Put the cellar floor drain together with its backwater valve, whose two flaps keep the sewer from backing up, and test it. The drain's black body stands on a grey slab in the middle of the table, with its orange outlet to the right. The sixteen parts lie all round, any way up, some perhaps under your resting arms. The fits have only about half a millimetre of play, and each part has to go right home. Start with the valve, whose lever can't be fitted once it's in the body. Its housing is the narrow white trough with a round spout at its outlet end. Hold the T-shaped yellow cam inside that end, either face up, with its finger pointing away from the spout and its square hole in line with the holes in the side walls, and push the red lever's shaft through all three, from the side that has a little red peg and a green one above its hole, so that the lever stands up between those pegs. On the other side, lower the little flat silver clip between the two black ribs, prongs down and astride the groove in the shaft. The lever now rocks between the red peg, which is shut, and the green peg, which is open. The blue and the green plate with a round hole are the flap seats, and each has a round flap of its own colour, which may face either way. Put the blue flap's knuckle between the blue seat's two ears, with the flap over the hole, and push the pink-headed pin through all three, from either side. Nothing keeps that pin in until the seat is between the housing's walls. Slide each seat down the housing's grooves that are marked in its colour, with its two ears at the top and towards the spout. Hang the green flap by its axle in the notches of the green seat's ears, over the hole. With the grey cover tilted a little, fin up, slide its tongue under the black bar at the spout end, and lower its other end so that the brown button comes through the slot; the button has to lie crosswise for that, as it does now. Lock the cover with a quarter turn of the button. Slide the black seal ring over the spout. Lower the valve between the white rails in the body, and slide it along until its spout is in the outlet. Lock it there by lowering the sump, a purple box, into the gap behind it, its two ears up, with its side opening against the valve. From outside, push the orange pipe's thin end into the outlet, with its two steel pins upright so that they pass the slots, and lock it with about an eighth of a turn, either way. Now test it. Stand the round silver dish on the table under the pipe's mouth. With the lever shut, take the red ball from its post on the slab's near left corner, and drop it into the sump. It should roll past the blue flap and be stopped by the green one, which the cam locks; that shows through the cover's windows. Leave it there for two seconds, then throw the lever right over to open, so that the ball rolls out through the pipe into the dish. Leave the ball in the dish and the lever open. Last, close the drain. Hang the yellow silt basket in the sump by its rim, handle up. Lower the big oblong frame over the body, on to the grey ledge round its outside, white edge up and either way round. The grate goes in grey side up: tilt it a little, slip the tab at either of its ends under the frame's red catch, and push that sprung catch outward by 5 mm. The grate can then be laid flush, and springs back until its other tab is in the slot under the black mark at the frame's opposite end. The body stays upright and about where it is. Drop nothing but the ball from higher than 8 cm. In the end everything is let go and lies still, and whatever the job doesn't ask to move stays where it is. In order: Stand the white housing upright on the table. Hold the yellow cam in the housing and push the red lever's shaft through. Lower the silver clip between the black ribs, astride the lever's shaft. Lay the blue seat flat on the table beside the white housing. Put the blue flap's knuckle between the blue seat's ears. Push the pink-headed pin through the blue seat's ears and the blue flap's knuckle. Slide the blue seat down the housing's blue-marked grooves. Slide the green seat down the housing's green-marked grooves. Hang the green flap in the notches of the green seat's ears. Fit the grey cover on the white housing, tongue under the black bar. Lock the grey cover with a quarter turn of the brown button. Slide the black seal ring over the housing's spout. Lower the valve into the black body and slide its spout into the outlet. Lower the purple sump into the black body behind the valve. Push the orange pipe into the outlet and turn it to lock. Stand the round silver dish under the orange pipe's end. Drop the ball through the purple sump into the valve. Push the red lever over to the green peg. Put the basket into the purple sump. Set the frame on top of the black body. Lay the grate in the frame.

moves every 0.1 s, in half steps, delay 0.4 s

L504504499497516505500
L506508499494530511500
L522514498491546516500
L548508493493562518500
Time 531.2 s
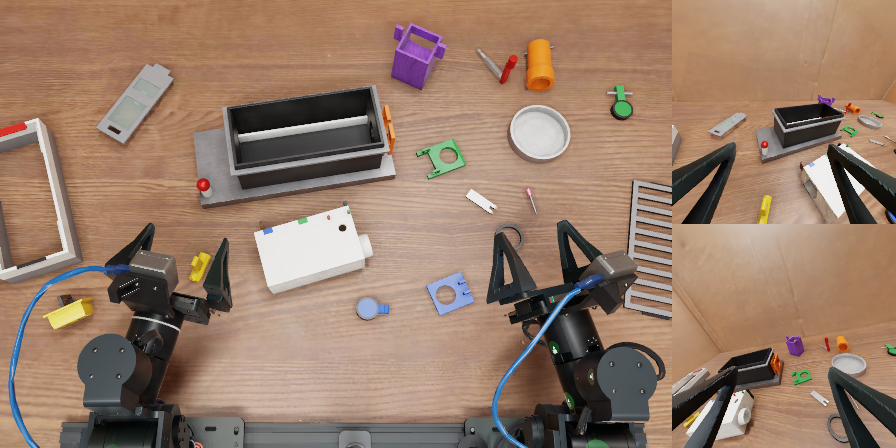C572 R560670305473497596590533527093 L458679305523510597597493478094

L561498491499568518500
L561492491506568519500
L558496493508566521500
L552498496510564521500
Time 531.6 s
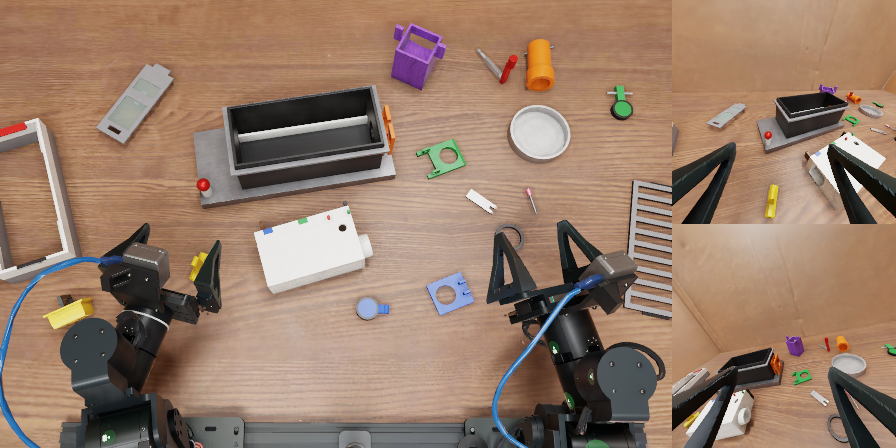C572 R560670305473497596590533527093 L456685306529520593596492472094

L549498499512562522500
L545498502514558522500
L535490502517544517500
L531488502517542515500
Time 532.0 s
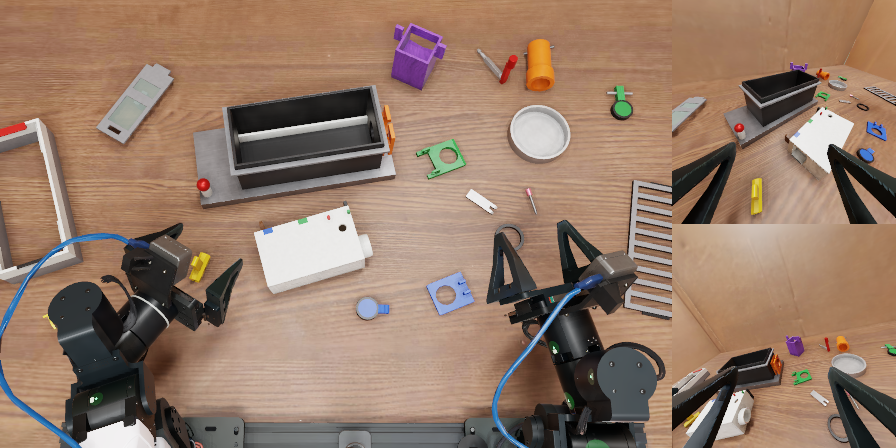C572 R560670305473497596590533527093 L463692305555531578583492445094

L529490503514540512500
L526488509514540512500
L520486509516530509500
L518480509518530509500
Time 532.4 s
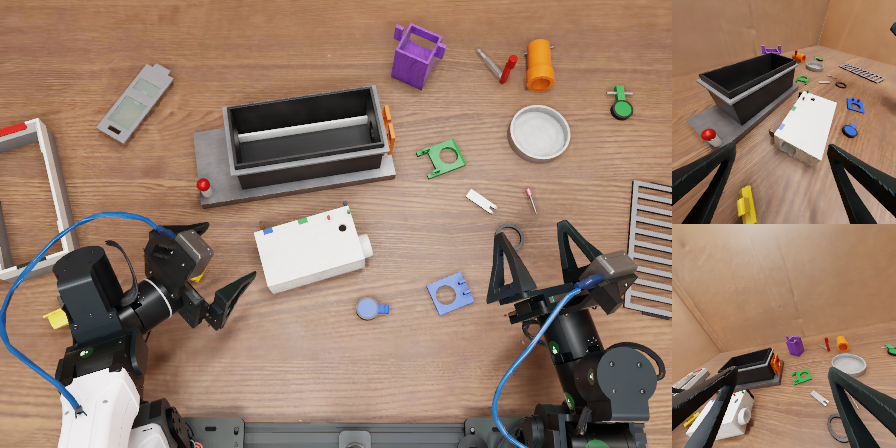C572 R560670305473497596590533527093 L469697304569538562568494427094

L518482507515532505500
L518486509513534506500
L518486511515532505500
L516484511514540508500
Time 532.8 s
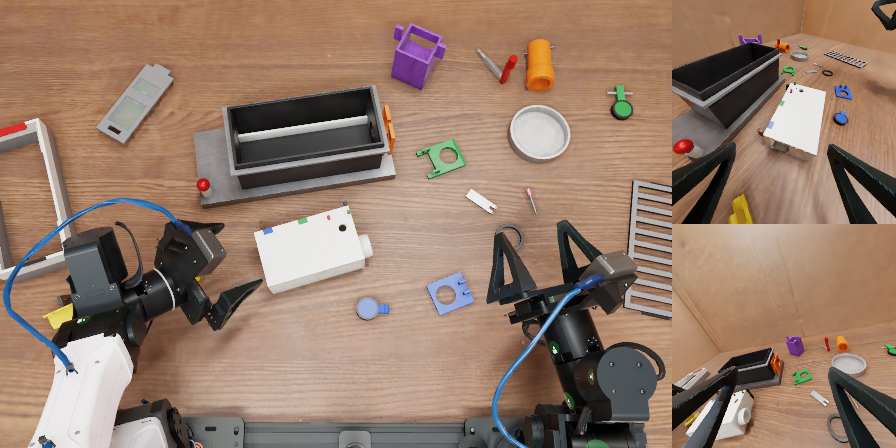C572 R560670305473497596590533527093 L472699304575543550557495418094

L516484509510546510500
L511482516520538509500
L506480521527524505500
L504484513521514502500
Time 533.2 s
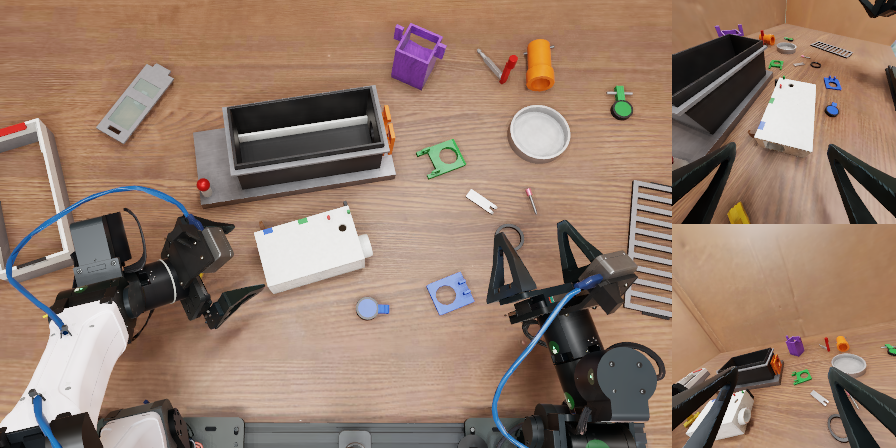C572 R560670305473497596590533527093 L473701303579547539547494412094

L504484511514508499500
L504484511510506498500
L504484511508506499500
L504488509506504497500
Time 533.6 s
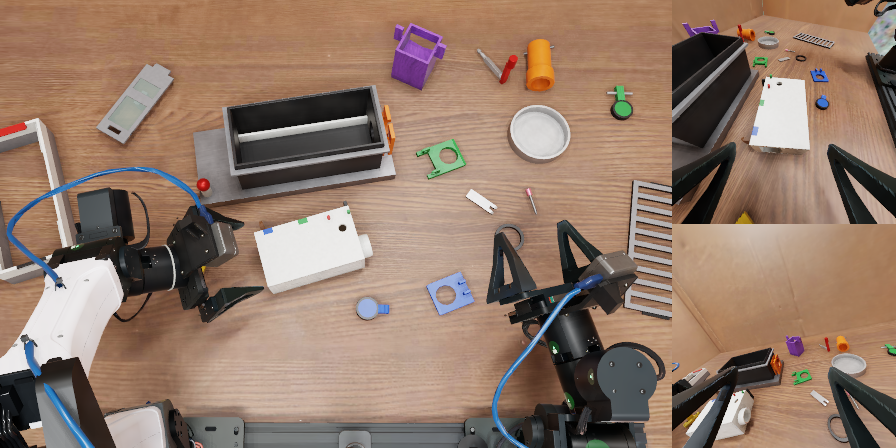C572 R560670305473497596590533527093 L475701303583550525532495405094

L503492506
L504494501
L502494502
L502496502
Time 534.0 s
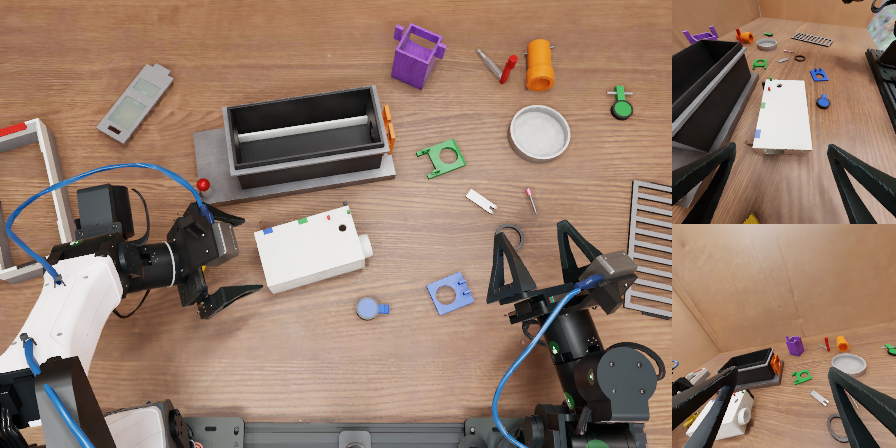C572 R560670305473497596590533527093 L475700304583550525529499404094

hold
hold
hold
hold
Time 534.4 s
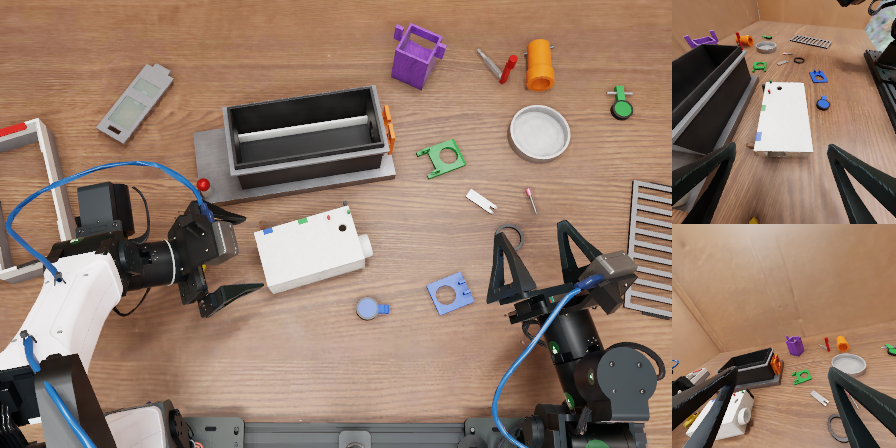C572 R560670305473497596590533527093 L475699304583549525528500404094

L508512501
L515522503500500498500
L512524500
L514532487489498496500
L514532485491498498500
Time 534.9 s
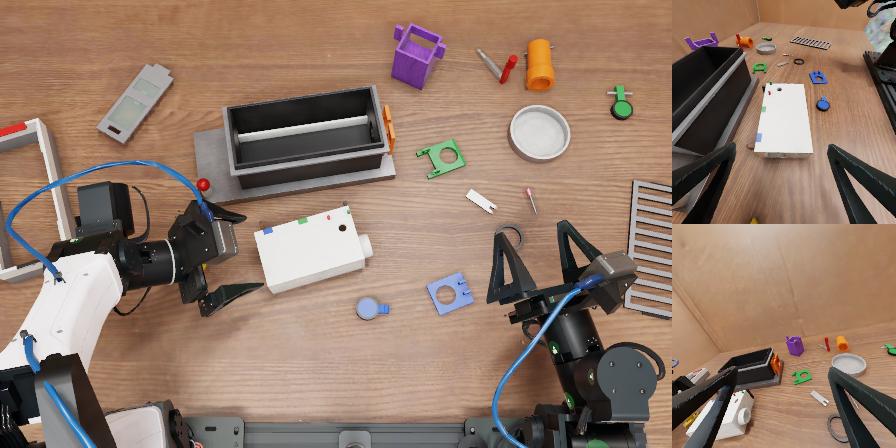C572 R560670305473497596590533527093 L475699305584549525528501404094

L513532483491498498500
L511530482489498498500
L509530484489498498500
L510530486491498498500
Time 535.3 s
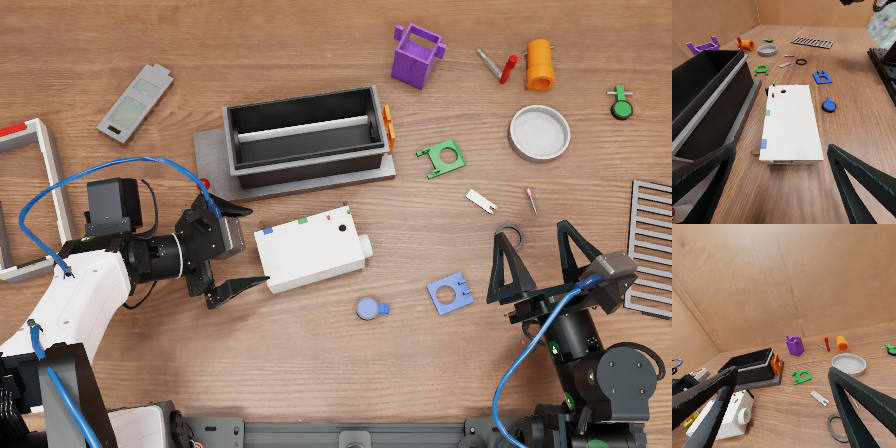C572 R560670305473497596590533527093 L477701307584548526527504404094

L510530486492498499500
L509528482490496500500
L505522483490496500500
L501520484490496500500
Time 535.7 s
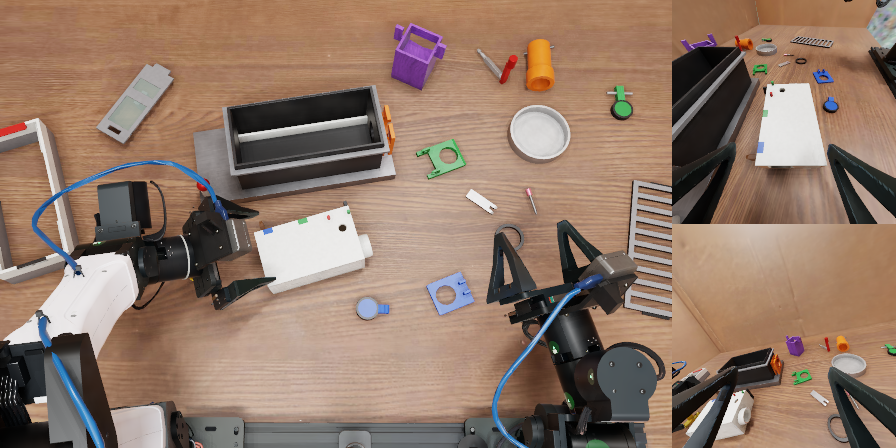C572 R560670305473497596590533527093 L479703307585547525527504404094

L499518486492498501500
L499518486494498501500
L499516486494498501500
L500514488
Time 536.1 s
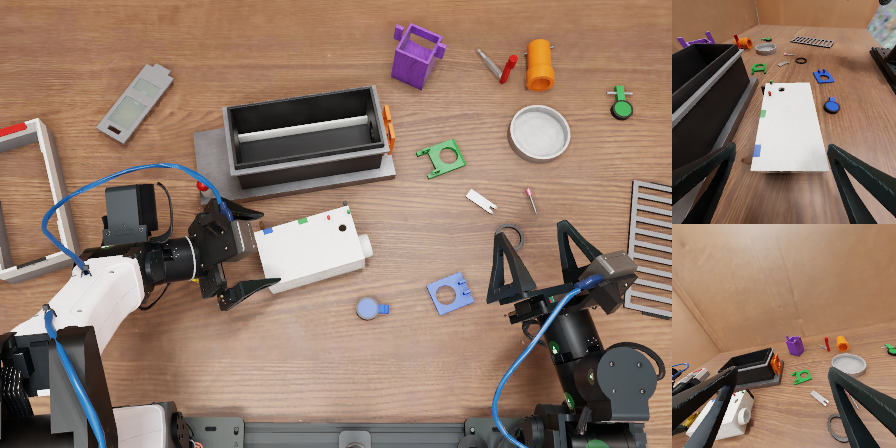C572 R560670305473497596590533527093 L480705308585546525527503404094

L499510494
L498506498
L498504498
hold
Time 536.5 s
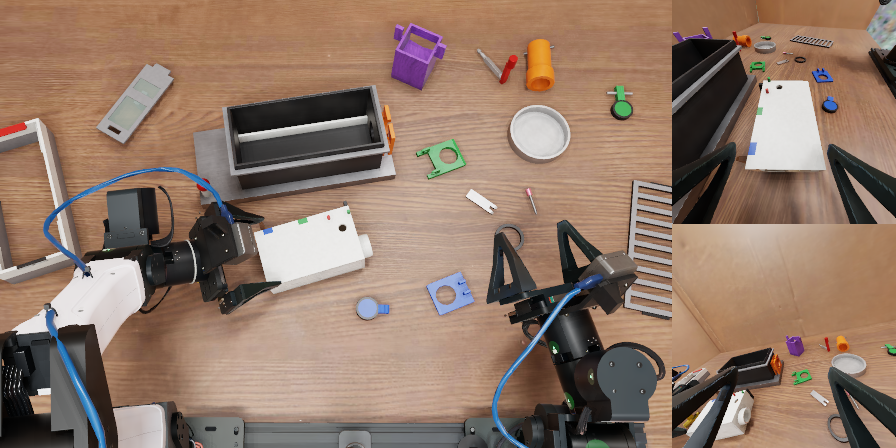C572 R560670305473497596590533527093 L481706306585547525528500404094

hold
hold
hold
L502502502
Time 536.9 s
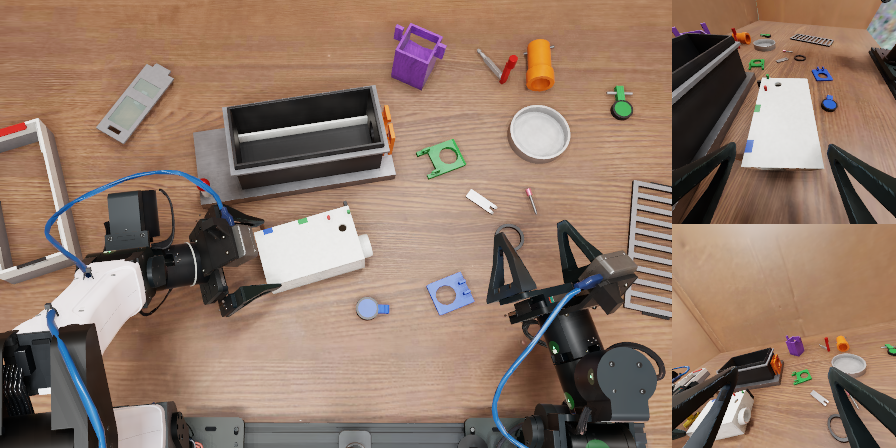C572 R560670305473497596590533527093 L480707306585547525528499404094

L504504501
L508506501
L510506500
L510506500
L510506500
L510506500496500501500
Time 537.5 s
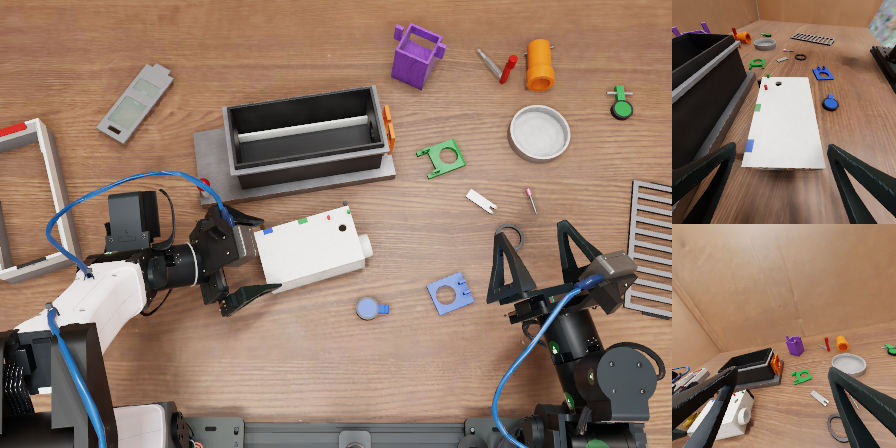C572 R560670305473497596590533527093 L481707306584547525528501404094

L510506500
L511506502
L510508500
L510508500
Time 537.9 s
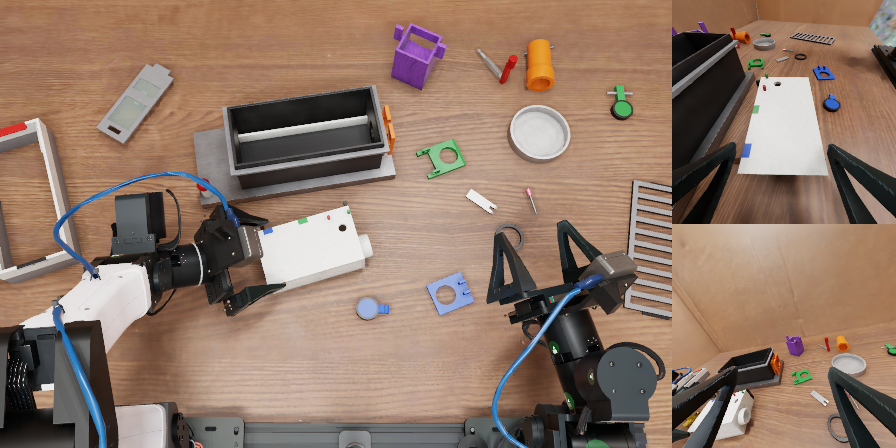C572 R560670305473497596590533527093 L482708306584547525528501404094

L508508501
L508506501496500501500
L510506500
L511506502
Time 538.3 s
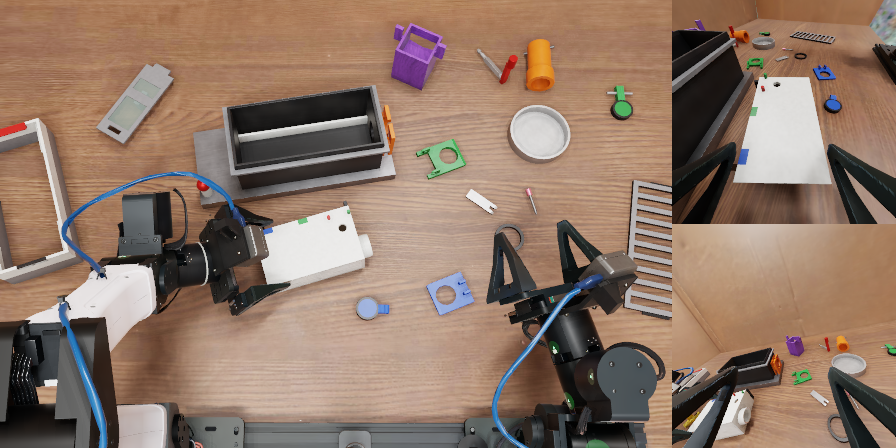C572 R560670305473497596590533527093 L483709307584548525528501404094

L511508502
L510508500496498503500
L510508500
L506504501
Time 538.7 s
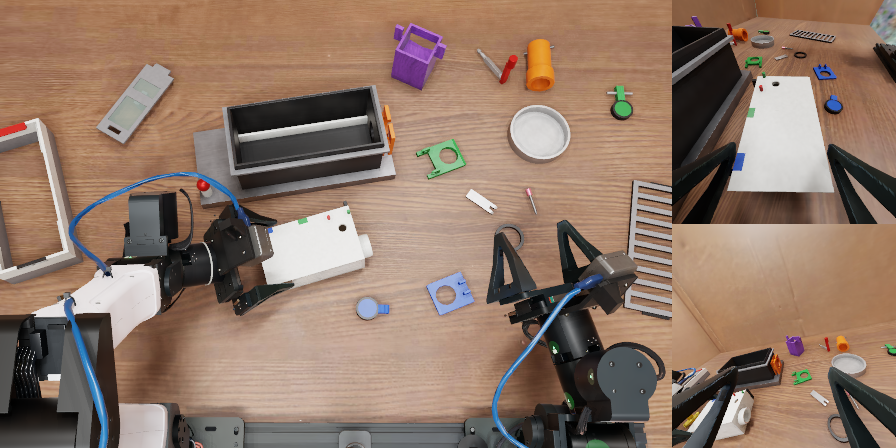C572 R560670305473497596590533527093 L485710307584548524528500404094

hold
hold
hold
L502500500500500500460
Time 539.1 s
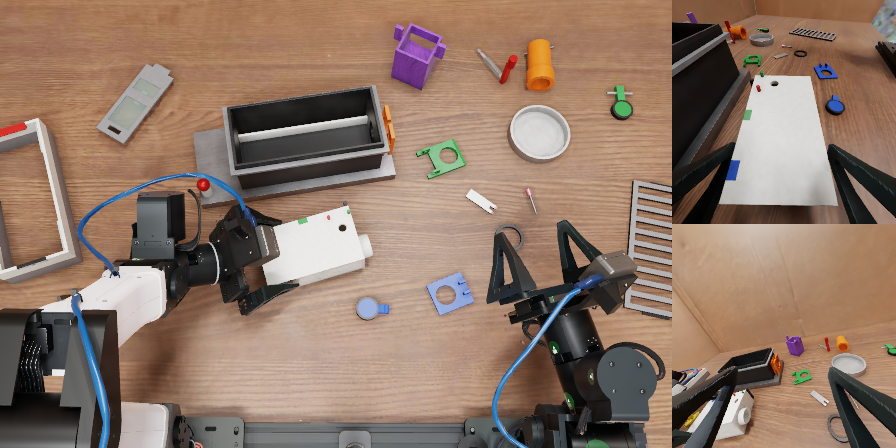C572 R560670305473497596590533527093 L486711307584549524528500404094

L500500500500500500460
L500500500500502500460
L500500500500502500460
L500500500500502500460
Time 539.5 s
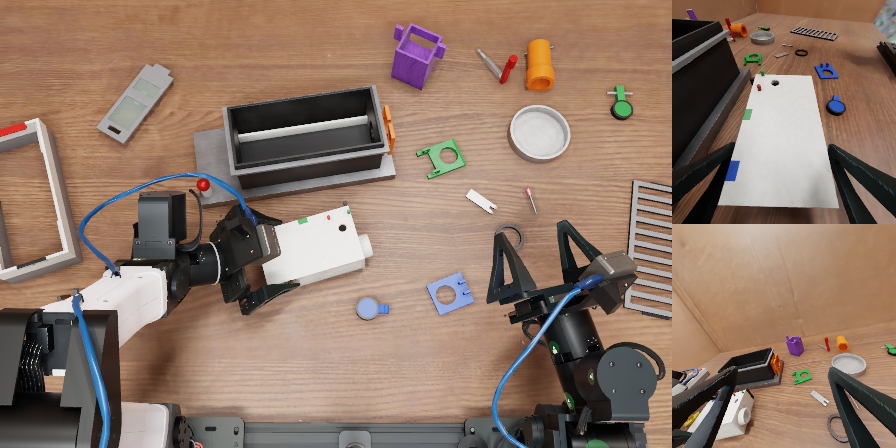C572 R560670305473497596590533527093 L486711307583549524529499404094

hold
hold
hold
hold
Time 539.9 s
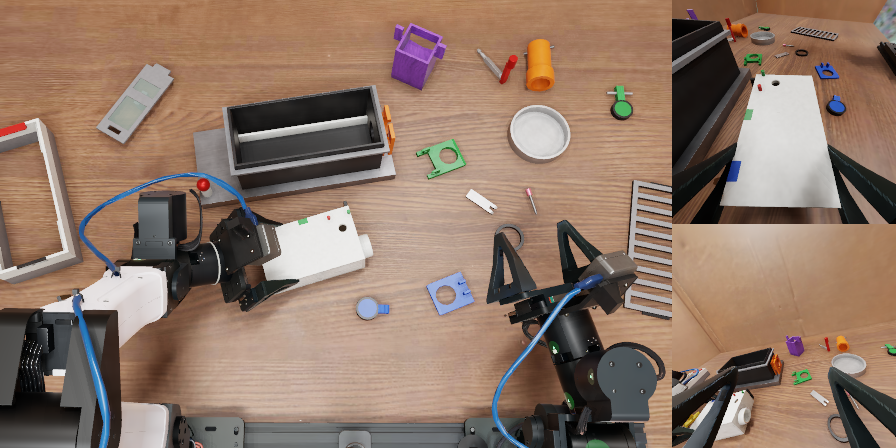C572 R560670305473497596590533527093 L487711307583549524529499404083

hold
hold
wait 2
R496500501499486492494
R492502499497474484494
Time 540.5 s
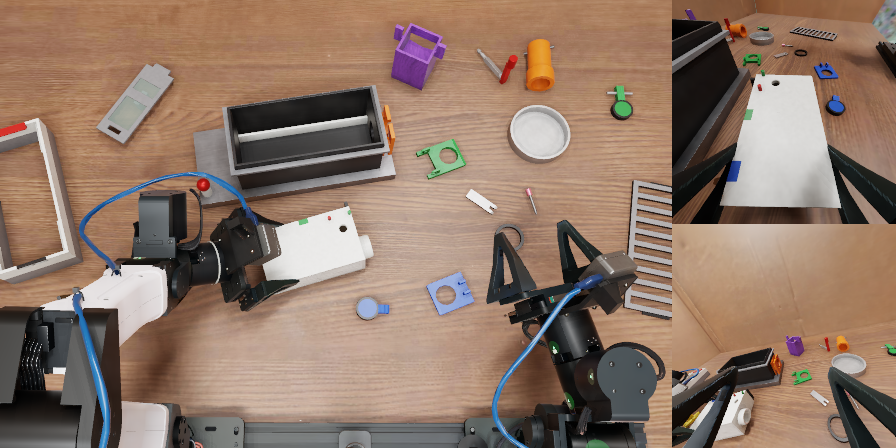C572 R560670305473497596590533527093 L487711307584549524528499404083

R477504498494460477500
R454496492495446474500
R439480489501442473500 L499470508506498501490
R435468488507442472500 L499440514512498500490
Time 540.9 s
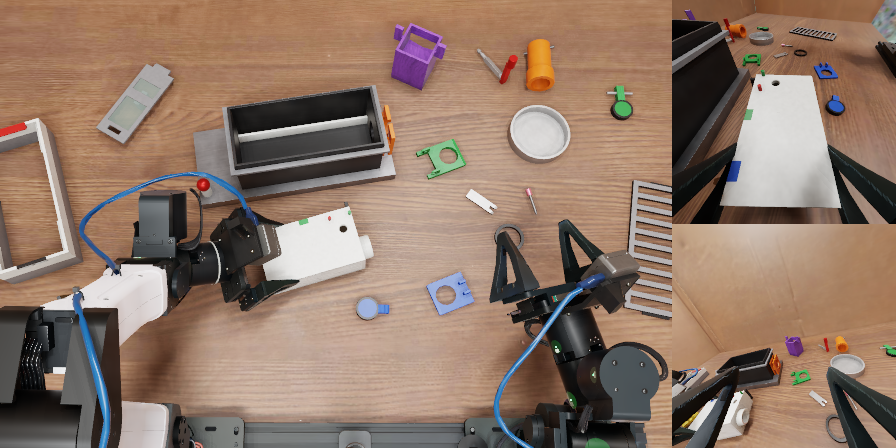C572 R562671306472498596591532527089 L487711307584549524528499404083

R451464489510456478500 L499440518516498499490
R452466493510460478500 L502446520529504505490
R448470493510458476500 L507454515537508512490
R438476497507454474500 L509454506544512516490
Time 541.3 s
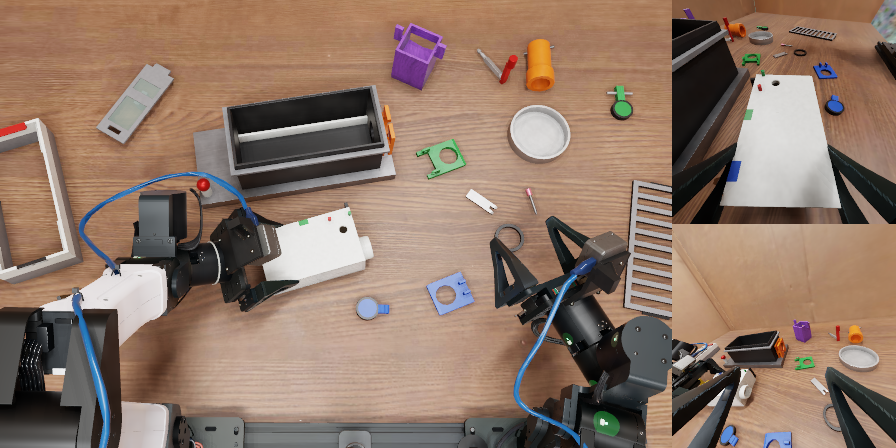C572 R558676306454510588586528542088 L486711306583550523528497404083

R431476499509450472500 L510456500548516520490
R427474499509450472500 L510460490546516520490
R427474499511452472500 L511464484545516522490
R427474501513452473500 L511462482545514522490
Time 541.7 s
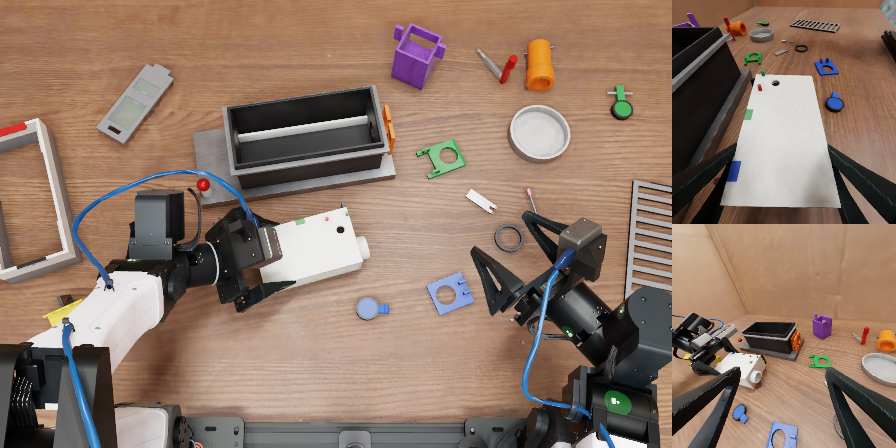C572 R552675306440516578580522557088 L485709306580554526528504404083

R428476505514454475500 L509460484547514522490
R428478507514456475500 L509458484547514522490
R428480509514456475500 L509460482545512524490
R431480511514456475500 L509458482547512524490
